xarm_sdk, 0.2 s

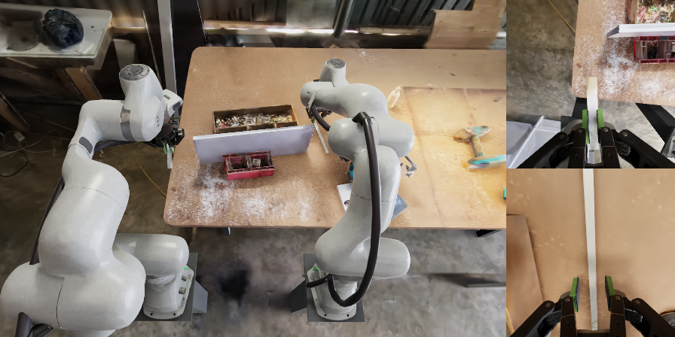R 694 -306 49, 0 1 -100, 25 -97 -1, 39. L 345 276 345, 0 0 -100, 16 -99 0, 13. Camera -186 10 1229, 46 -1 -89, 1 -100 2
right.set_servo_cartesian([693.5, -306.5, 49.5, -179.7, -0.1, 14.5])
right.set_gripper_position(380)
left.set_servo_cartesian([345.4, 276.4, 345.0, 179.8, -0.1, 9.0])
left.set_gripper_position(128)

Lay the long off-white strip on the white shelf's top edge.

right.set_servo_cartesian([694.6, -306.3, 36.5, -179.6, -0.1, 14.6])
right.set_gripper_position(378)
left.set_servo_cartesian([345.4, 276.5, 345.0, 179.8, 0.0, 8.9])
left.set_gripper_position(0)
